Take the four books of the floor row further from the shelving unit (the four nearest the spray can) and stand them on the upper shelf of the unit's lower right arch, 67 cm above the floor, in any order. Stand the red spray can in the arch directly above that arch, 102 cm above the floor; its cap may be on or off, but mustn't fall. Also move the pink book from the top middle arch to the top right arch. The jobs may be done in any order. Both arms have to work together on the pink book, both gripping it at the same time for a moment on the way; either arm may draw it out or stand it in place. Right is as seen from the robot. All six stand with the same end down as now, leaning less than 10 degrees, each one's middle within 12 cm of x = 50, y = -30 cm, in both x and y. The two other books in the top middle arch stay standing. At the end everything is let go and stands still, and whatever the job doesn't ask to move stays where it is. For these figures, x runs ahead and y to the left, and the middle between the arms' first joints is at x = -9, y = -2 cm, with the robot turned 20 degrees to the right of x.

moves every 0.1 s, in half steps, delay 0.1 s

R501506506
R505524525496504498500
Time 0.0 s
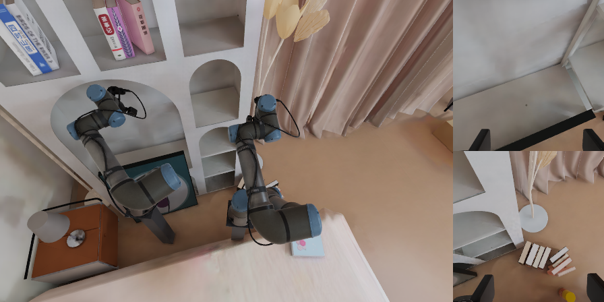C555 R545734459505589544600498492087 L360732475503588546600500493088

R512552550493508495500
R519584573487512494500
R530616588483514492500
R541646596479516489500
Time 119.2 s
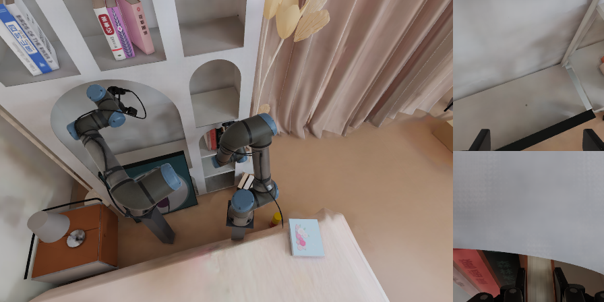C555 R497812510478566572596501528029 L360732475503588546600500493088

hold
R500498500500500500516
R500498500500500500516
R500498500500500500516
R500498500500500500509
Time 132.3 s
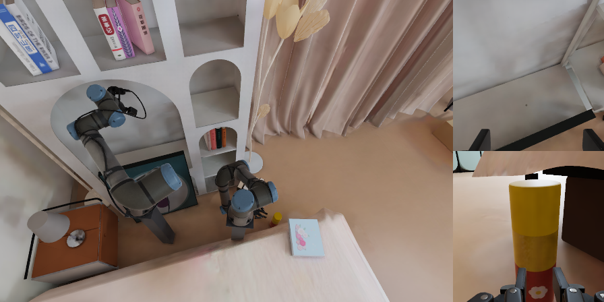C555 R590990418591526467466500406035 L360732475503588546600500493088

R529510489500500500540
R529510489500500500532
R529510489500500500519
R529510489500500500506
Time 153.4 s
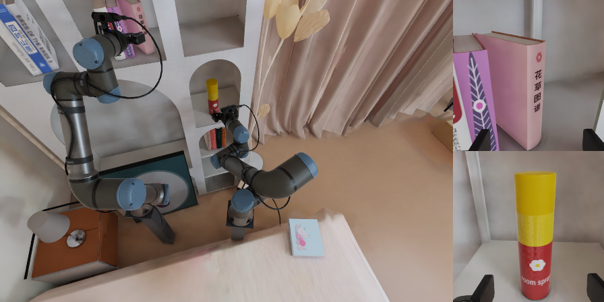C555 R489737494465526590593499537087 L407614471507528596600500492088

hold
hold
hold
hold
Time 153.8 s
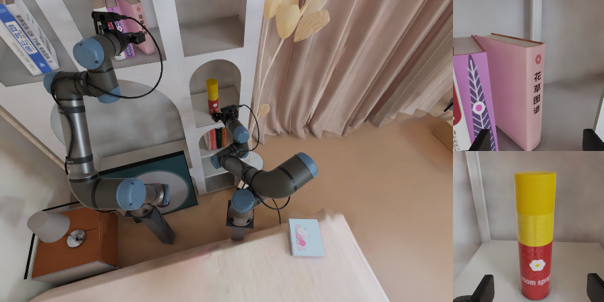C555 R489737494465526590593499537087 L407614471508528596600500492088

L500500500500500498500
L500502502499498494500
L499506506497494488500
L501510512496492481500
L502514516495490477500
L502516520493488471500
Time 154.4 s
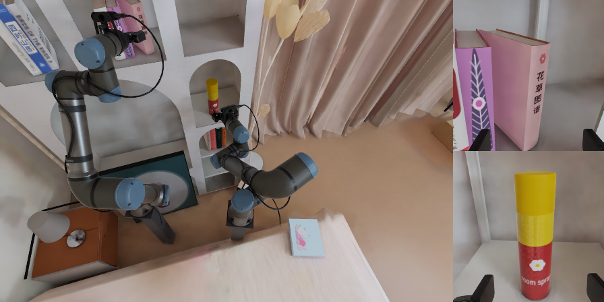C555 R489737494465526590593499537087 L407614473506528596600492496088

L503518523492486467500
L503520525492484463500
L505524527491482459500
L507526529491480457500
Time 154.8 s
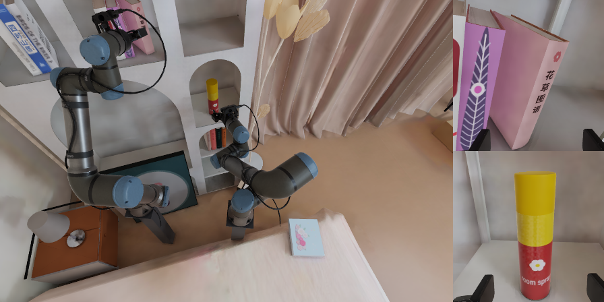C555 R489737494465526590593499537087 L407618477504531595595470506088

L508528531491478455500
L511528529492476453500
L511528529492474451500
L515530530492474451500
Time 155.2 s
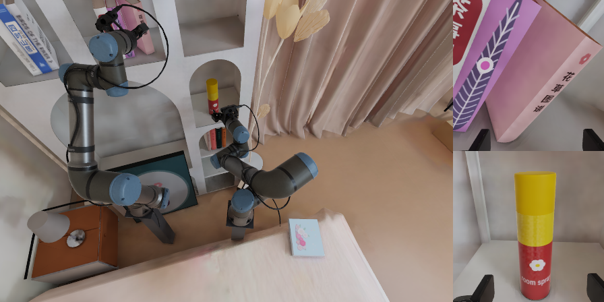C555 R489737494465526590593499537087 L409622482501536593581445521088

L515528530494472453500
L517530528494472453500
L517530526493472455500
L519530524495474455500
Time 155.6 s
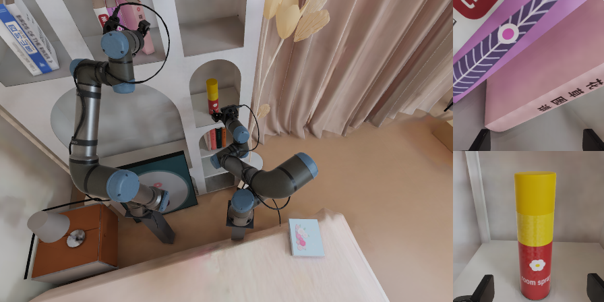C555 R489737494465526590593499537087 L412628487496540591555425536088

L519528522497474457500
L520526521497474459500
L520526519496474463500
L518524518498476466500
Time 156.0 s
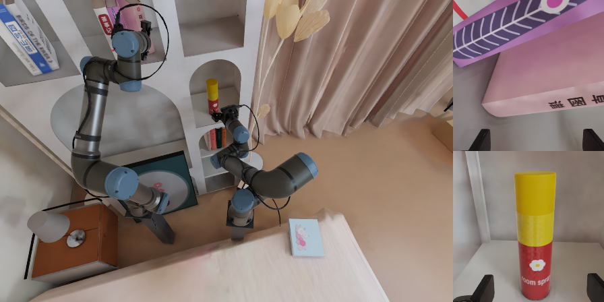C555 R489737494465526590593499537087 L415633491492544590526414544088

L516522514500480470500
L516518514499482474500
L515516510499484478500
L513514510500486482500
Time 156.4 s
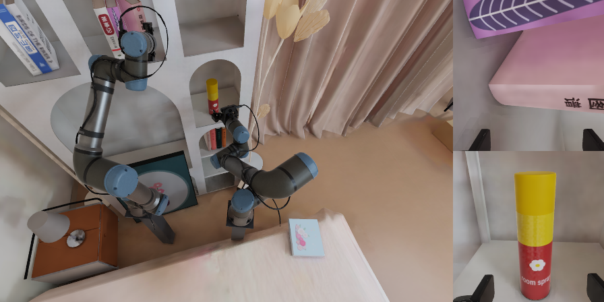C555 R489737494465526590593499537087 L418636494489546588503412547088

L507510505502490486500
L505508505501494492500
L502504502
hold
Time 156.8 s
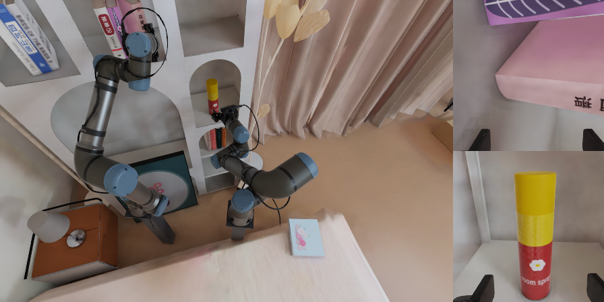C555 R489737494465526590593499537087 L419638495488546588493411546088

hold
hold
hold
L502502500498500502460
L502502500498500502460
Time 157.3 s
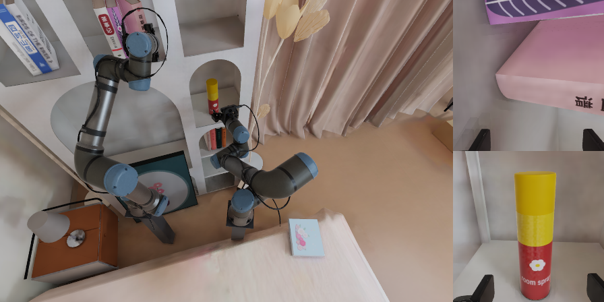C555 R489737494465526590593499537087 L419638495487547588493412546087

L500500500500500500460
L498498500500500500460
L500498498500500500460
L500498498500500500460
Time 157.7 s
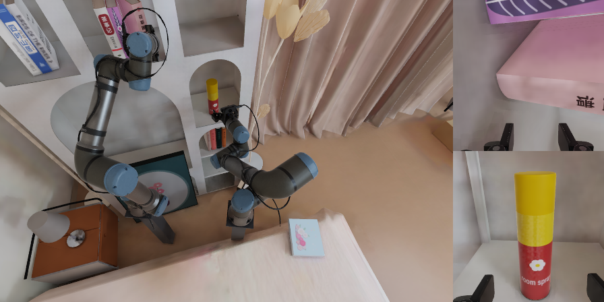C555 R489737494465526590593499537087 L420638495487547587493412547040

L500502500500500500467
L500500500500500500483
L500500500500500500494
hold
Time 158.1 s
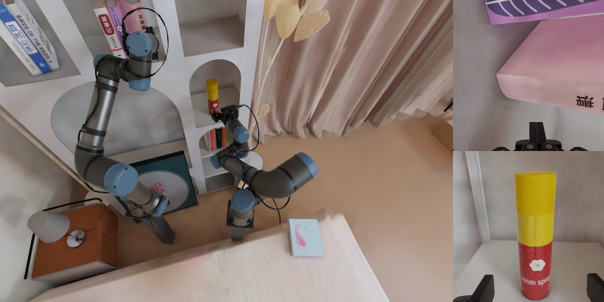C555 R489737494465526590593499537087 L420638495487547587494412547001

hold
hold
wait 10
L497504510
L494510517
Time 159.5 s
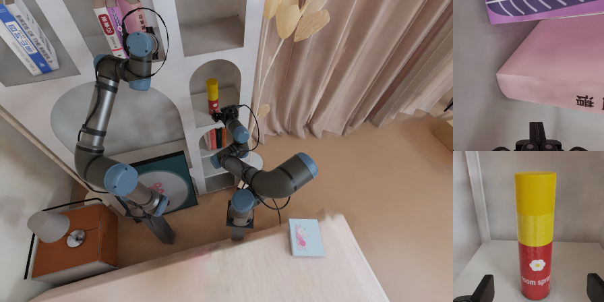C555 R489737494465526590593499537087 L420638495487547587493412547000

L491514525
L491516527
L493516527
L495518528
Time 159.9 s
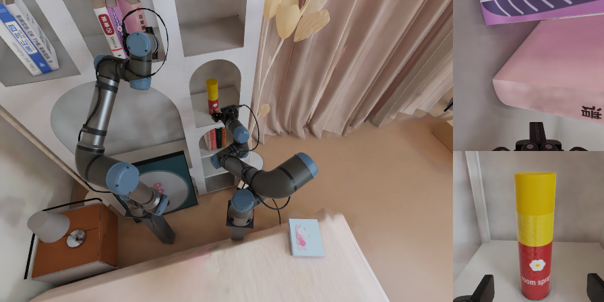C555 R489737494465526590593499537087 L418640499487547587493412546000

L497516528
L497516528
L500510520
L501506510
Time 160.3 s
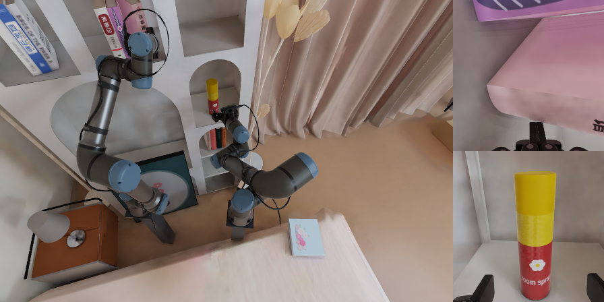C555 R489737494465526590593499537087 L417643504487547587493412546000

L492502497
L483500490
L476500485
L476500485
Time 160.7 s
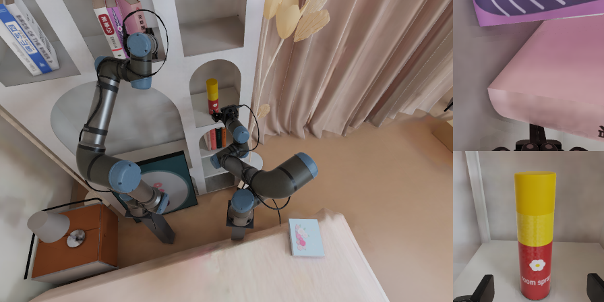C555 R489737494465526590593499537087 L415643503487547587493412546000

L485502490
L485500492
L485500492
L483500492
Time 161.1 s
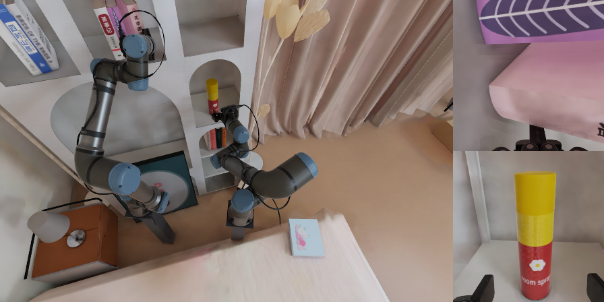C555 R489737494465526590593499537087 L412643501487547587493412546001

L493502495
hold
L505492495
L509480491
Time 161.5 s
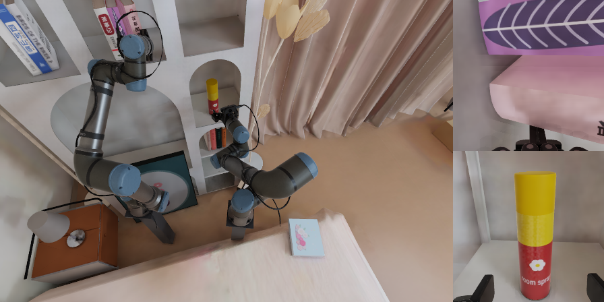C555 R489737494465526590593499537087 L411643501487547587493412546001

L513472490
L513474492
L513474490
L513474490
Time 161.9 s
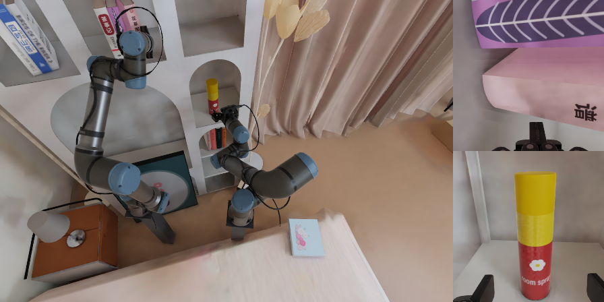C555 R489737494465526590593499537087 L413638499487547587493412546001

L509484493
L504494498
hold
hold
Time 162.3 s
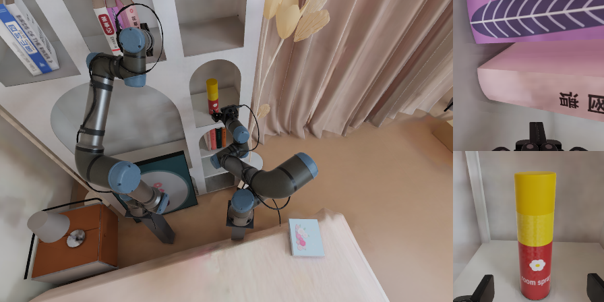C555 R489737494465526590593499537087 L414635497487547587493412546001

L502500500500500502500
L500494498503502510500
L498484496505506523500
L497474492508512533500
L495464487509514543500
L494460483510514550500
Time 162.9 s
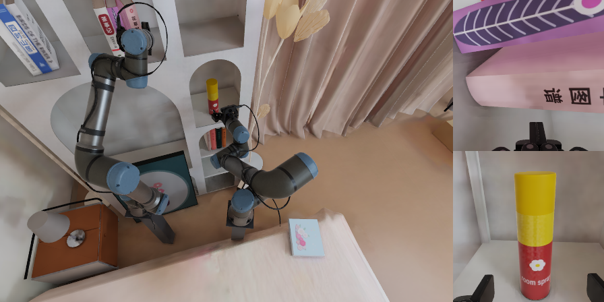C555 R489737494465526590593499537087 L414632497485542590509410543001

L490456479512512554500
L491458475511510556500
L489456471509510556500
L489460471507508555500
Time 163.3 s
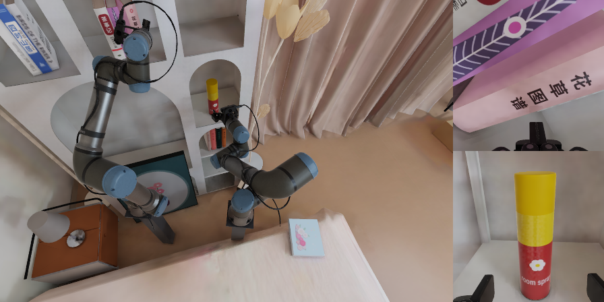C555 R489737494465526590593499537087 L412624493479529593542417535001

L487462470506506551500
L489468471506502547500
L491472475503500539500
L492480479503500529500
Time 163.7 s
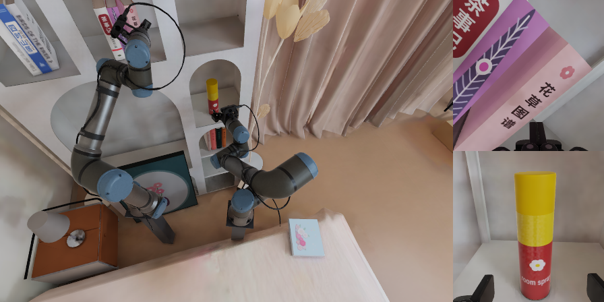C555 R489737494465526590593499537087 L410618488475518595568433531001

L495488487502500516500
L497496494501500506500
hold
hold
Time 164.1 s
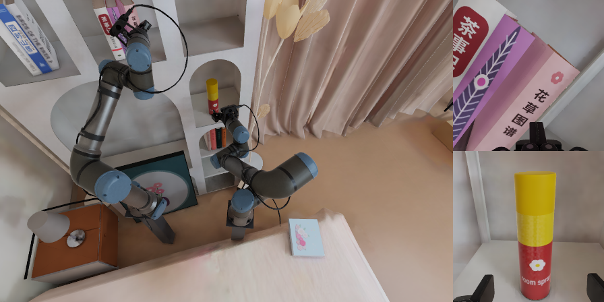C555 R489737494465526590593499537087 L409616485473515595574440530001

hold
hold
L500498500500500504500
L498494504501500512500
L495492509499498524500
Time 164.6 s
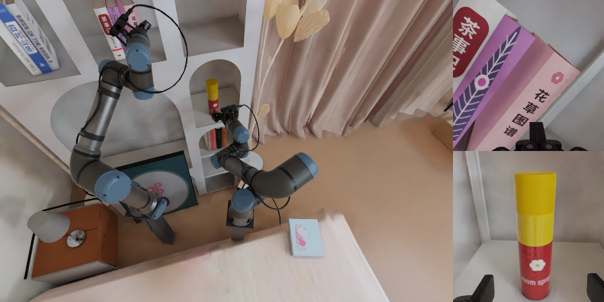C555 R489737494465526590593499537087 L409616485473514595575441530001

L494490513498496536500
L494492517497494544500
L492488515496494548500
L492492515494492550500
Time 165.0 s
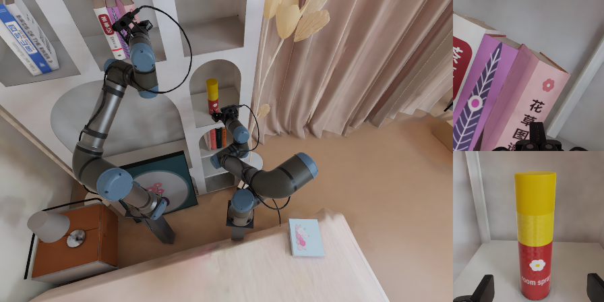C555 R489737494465526590593499537087 L408613487468508594585460533001

L494496513492490549500
L495498509490490547500
L495500507491490539500
L495502505492492531500
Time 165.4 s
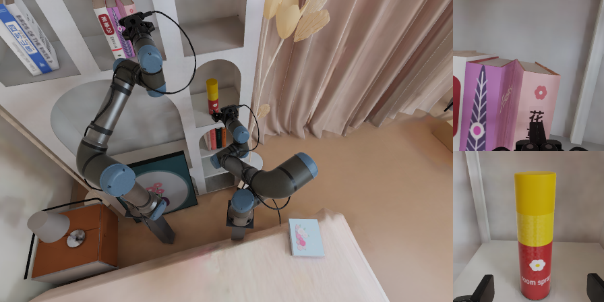C555 R489737494465526590593499537087 L406612489461502592591489539001

L498502504496494518500
L500504502497498508500
L504504502
hold
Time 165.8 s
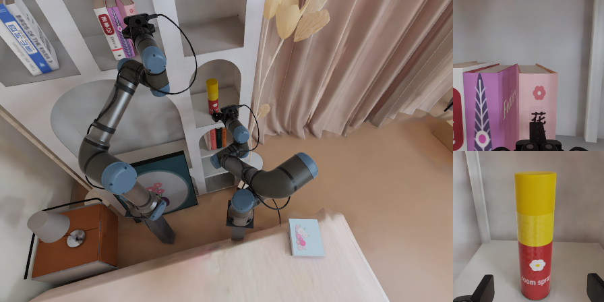C555 R489737494465526590593499537087 L405612490457500590590500543001

hold
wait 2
L500502502500500502540
L500500502500500502540
L500500502500500500540
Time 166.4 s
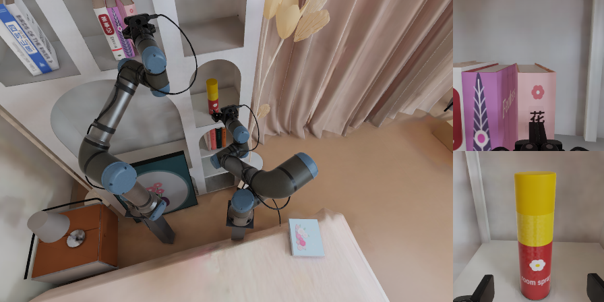C555 R489737494465526590593499537087 L406612490458500591591500542008

L500500500500500500540
L500500500500500500528
L500500500500500500515
hold
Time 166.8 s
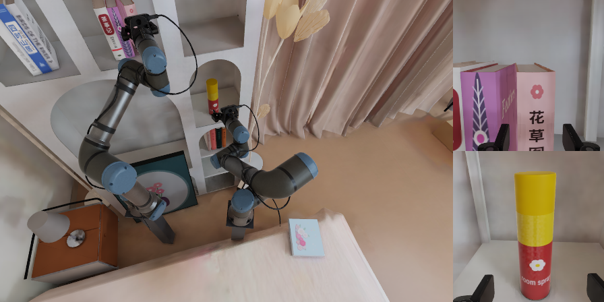C555 R489737494465526590593499537087 L406612490458500591591500542056

hold
hold
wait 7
L495500509
L492500517500502500500
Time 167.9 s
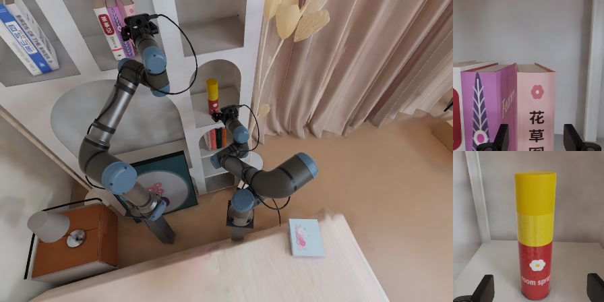C555 R489737494465526590593499537087 L406612490458500591591500542056

L492500517
L494500515
L492500515
L492500517
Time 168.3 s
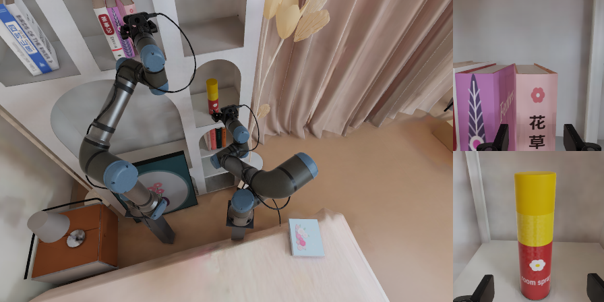C555 R489737494465526590593499537087 L404612493458500591591500542056

L492500517
L494500515
L494500515
L496502514
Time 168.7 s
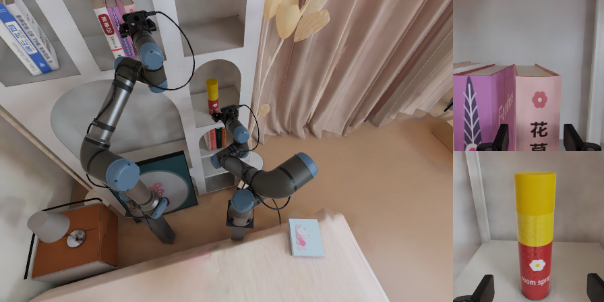C555 R489737494465526590593499537087 L403612496458500591591500542056

L495500511
L495500511
L495500509
L497502510
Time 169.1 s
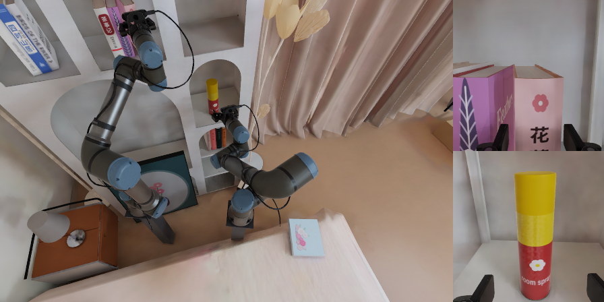C555 R489737494465526590593499537087 L402612498458500591591500542056

L497500508
L497500508
L497500506
L499502508
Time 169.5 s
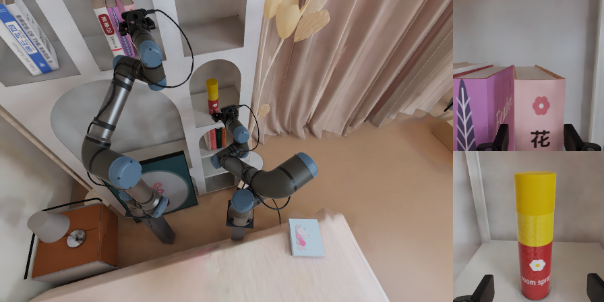C555 R489737494465526590593499537087 L401612499458500591591500542056

L499502508
L497500508
L497500506
L497500506
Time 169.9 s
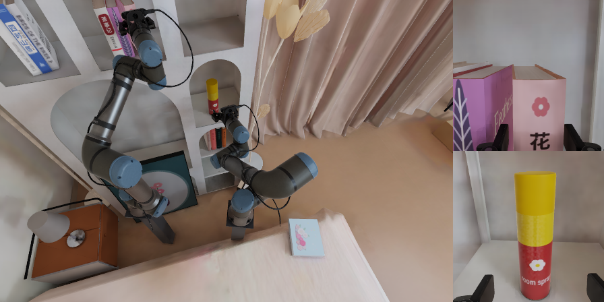C555 R489737494465526590593499537087 L401612500458500591591500542056

L499500506
L497500506
L497500506
L497502506
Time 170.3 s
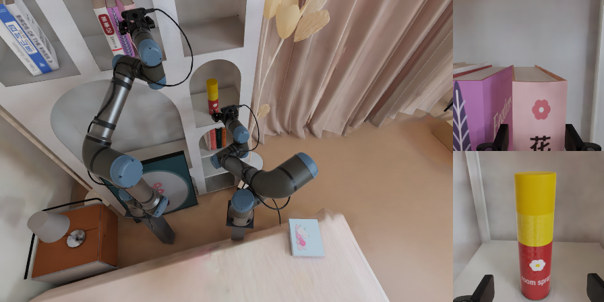C555 R489737494465526590593499537087 L401612501458500591591500542056

L499502506
L499502506
L500500504
hold
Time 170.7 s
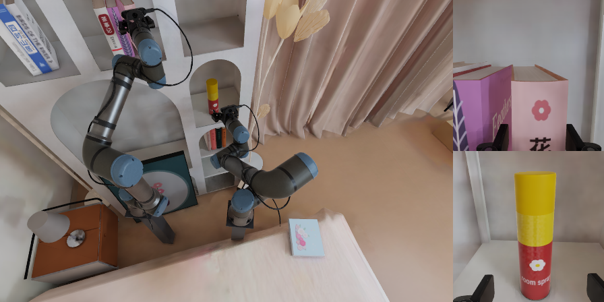C555 R489737494465526590593499537087 L400612502458500591591500542056

hold
hold
hold
L500502502500502500460
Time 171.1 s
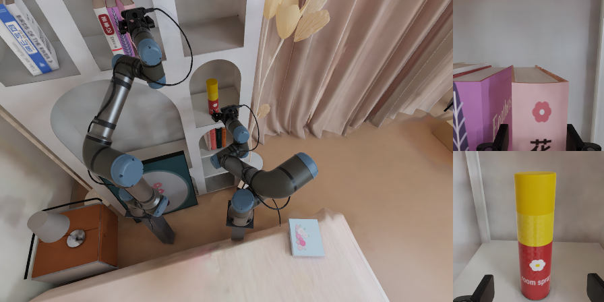C555 R489737494465526590593499537087 L400612502458500591591500542056

L500502500500502500460
L500500500500502500460
L500498498500500500460
L500498498500500500460
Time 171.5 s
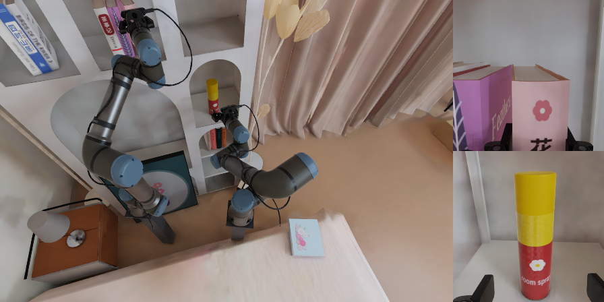C555 R489737494465526590593499537087 L400612502459500591591500541046

L500498498500500500460
hold
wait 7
L500492500
L500482500
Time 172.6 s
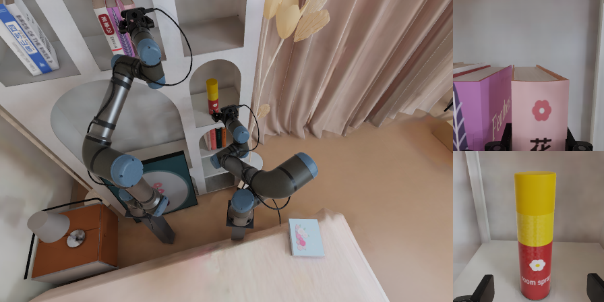C555 R489737494465526590593499537087 L400612502459500591591500541045

L500486502
L502496504500500500460
L500502502500500500460
L500502502500500500460
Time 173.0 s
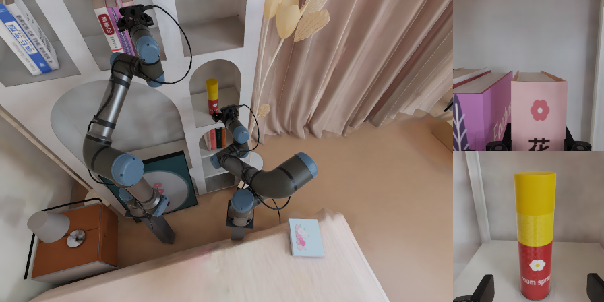C555 R489737494465526590593499537087 L400610502459500591591500541044

L500504502
L500504502
L500504502
L502502504
L502502504
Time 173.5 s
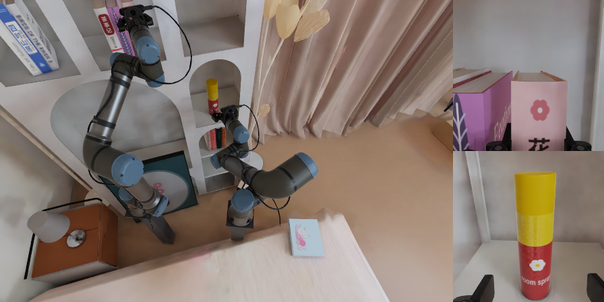C555 R489737494465526590593499537087 L400610502459500591591500541044

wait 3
L514504465
L535510397500504500490
L538510366500506500490
L519502406
L504500470
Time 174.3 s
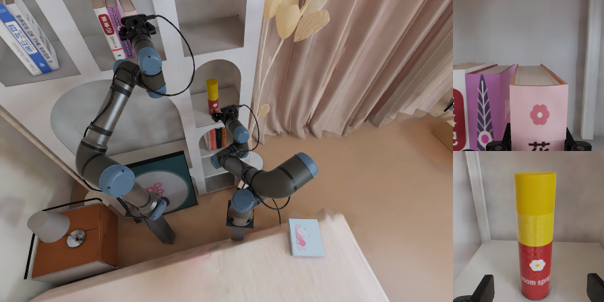C555 R489737494465526590593499537087 L406612486461500592592500539044

hold
hold
hold
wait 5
L498496500500500500514
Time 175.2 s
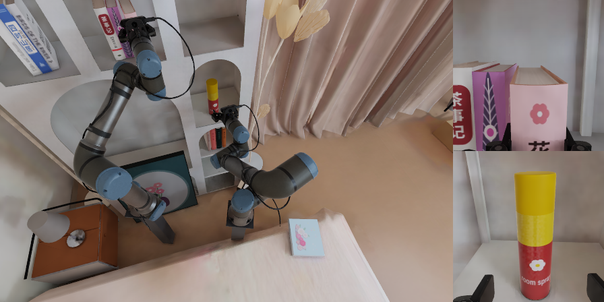C555 R489737494465526590593499537087 L406612485461500592592500539044

L498496500500500500514
L500496500500500500514
L502500500500500500508
hold
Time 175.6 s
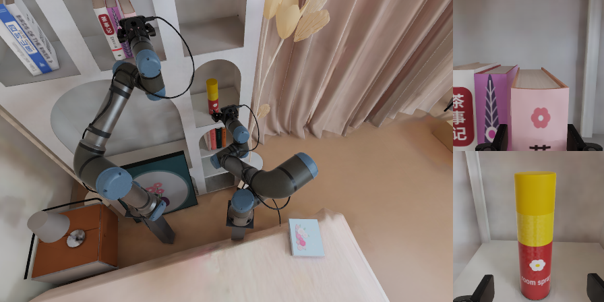C555 R489737494465526590593499537087 L405611484461500592592500539058

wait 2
L497504510
L489508523500496500500
L484508528
L490506519
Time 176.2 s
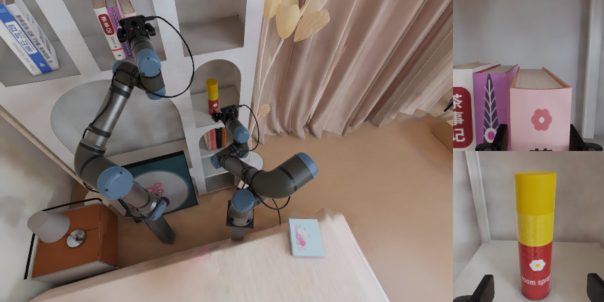C555 R489737494465526590593499537087 L404612487460500592592500540058

L495502505
hold
hold
hold
L500498500500498500460
